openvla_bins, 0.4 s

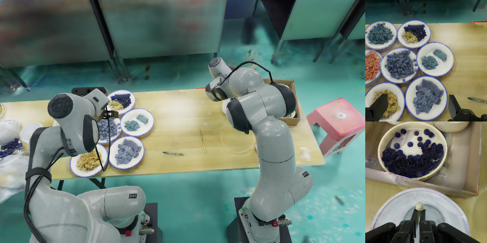R 325 -141 1348, 48 44 76, 9 83 -54, 6. L -335 -21 936, -1 6 100, 100 -4 1, 87. Camera 1171, -3 -55 -84

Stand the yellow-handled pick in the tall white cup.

127 129 128 128 127 128 63 130 129 130 126 130 131 139
